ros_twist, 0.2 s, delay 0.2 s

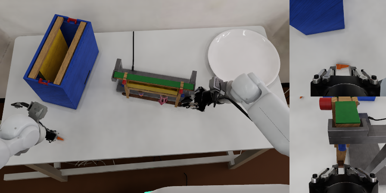R 525 -130 57, 14 61 -78, 98 -22 0, 16. L 410 363 75, 24 -2 -97, -41 -91 -8, 34. Camera 108 26 1081, 40 -1 -91, -2 -100 0

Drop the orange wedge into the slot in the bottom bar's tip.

right_twist: {linear: {x: 0.000, y: 0.000, z: 0.000}, angular: {x: 0.00, y: 0.00, z: 0.00}}
right_gripper: {position: 0.000}
left_twist: {linear: {x: -0.006, y: 0.001, z: 0.000}, angular: {x: -0.06, y: 0.12, z: -0.29}}
left_gripper: {position: 0.034}
